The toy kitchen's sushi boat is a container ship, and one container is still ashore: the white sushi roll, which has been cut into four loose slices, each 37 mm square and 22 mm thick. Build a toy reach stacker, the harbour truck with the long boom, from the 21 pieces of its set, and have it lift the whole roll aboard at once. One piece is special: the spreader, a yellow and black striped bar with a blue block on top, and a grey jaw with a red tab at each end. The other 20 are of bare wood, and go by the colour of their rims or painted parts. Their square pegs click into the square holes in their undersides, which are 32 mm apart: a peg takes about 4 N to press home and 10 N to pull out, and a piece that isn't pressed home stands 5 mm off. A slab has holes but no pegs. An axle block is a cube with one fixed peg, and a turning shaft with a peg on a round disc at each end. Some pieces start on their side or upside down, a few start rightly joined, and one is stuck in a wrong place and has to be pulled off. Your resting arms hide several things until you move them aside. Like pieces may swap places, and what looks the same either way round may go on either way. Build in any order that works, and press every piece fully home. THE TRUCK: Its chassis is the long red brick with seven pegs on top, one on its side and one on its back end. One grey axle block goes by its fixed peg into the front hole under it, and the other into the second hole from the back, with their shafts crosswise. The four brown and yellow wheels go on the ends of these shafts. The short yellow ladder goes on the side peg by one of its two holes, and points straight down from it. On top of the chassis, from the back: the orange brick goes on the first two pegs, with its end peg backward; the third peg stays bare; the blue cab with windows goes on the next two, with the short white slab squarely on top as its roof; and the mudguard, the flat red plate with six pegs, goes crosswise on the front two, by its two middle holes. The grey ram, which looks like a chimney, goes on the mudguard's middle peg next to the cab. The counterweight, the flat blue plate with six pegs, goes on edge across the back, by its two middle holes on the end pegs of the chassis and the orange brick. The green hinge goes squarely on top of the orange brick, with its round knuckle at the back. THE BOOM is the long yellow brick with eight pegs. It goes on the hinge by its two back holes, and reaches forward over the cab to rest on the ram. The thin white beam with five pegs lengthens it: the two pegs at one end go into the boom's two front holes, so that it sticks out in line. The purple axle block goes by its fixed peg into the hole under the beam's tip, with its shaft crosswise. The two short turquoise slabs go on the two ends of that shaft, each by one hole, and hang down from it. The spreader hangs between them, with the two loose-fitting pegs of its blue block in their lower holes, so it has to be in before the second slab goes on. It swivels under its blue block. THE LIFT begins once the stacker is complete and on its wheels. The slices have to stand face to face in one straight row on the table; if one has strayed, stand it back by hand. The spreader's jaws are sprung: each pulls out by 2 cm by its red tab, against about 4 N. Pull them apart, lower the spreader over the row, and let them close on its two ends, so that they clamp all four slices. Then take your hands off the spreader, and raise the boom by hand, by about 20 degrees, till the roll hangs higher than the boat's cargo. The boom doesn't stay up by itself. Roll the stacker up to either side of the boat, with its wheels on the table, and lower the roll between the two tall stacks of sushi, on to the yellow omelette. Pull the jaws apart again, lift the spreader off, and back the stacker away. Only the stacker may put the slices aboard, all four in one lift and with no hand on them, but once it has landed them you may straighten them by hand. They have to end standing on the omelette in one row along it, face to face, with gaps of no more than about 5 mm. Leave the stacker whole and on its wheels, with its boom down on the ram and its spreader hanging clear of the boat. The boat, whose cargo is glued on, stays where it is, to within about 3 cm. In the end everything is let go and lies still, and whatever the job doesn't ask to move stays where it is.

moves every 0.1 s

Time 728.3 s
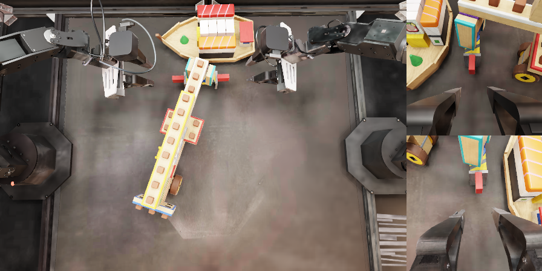C582 R531657309430571496494500600033 L472655307571571503495500600033

hold
hold
hold
hold
